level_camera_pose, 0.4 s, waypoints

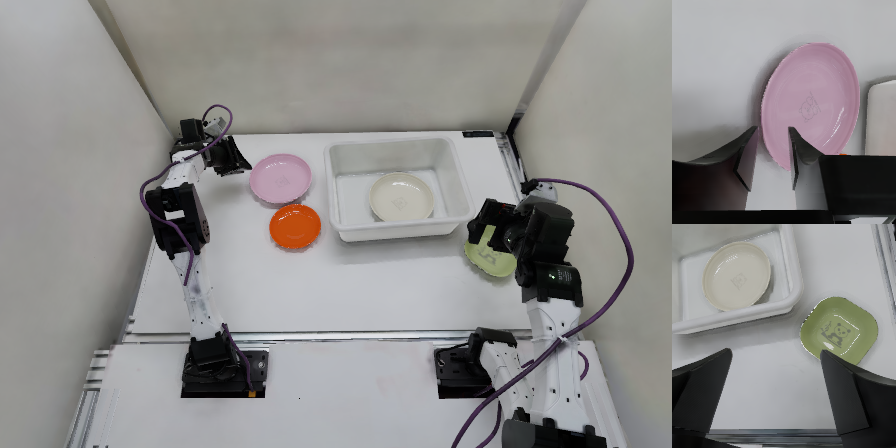R 342 721 429, -2 50 86, 98 18 -9, 87. L -291 891 748, 43 66 61, 84 -54 -2, 28. Camera 967, -1 85 52, 100 1 0
R585680357498550586598518491087 L427723437543566561584446498028

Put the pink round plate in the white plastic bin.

L426725438544566561584446497028
